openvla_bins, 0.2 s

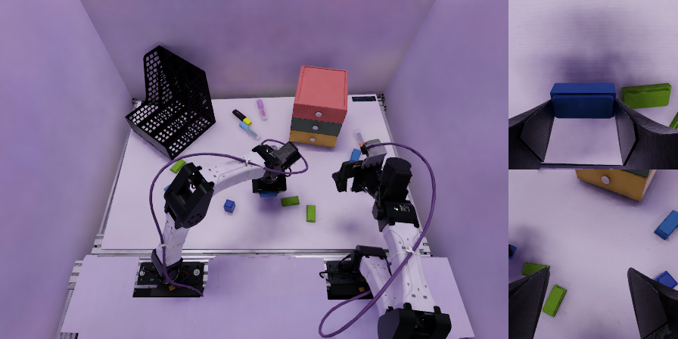R 290 7 882, -32 -52 79, 95 -20 25, 82. L 50 72 1002, 1 20 98, 100 -5 0, 62. Camera 952, -2 -52 -86

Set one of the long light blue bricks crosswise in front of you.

128 128 128 128 128 128 255 139 117 138 127 128 130 149
